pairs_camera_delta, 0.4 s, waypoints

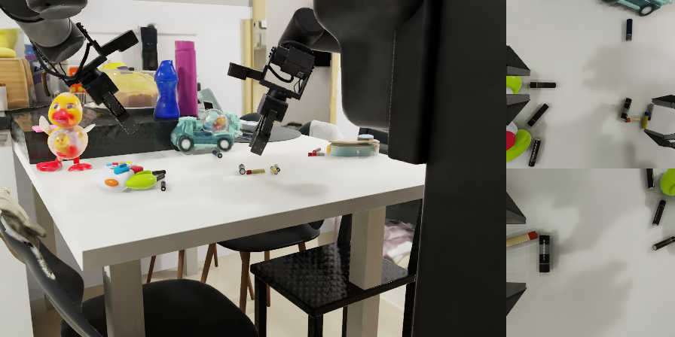R 7 -50 1115, -37 91 19, -7 -23 97, 58. L -270 -95 1049, 51 75 42, 41 22 -88, 19. Camera 272, 0 -97 -23

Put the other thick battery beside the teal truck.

R: position x=-37 y=+39 z=+8 rotation rx=-0.2 ry=-1.6 rz=+6.0 grip=+1 | L: position x=+0 y=+0 z=+0 grip=+1
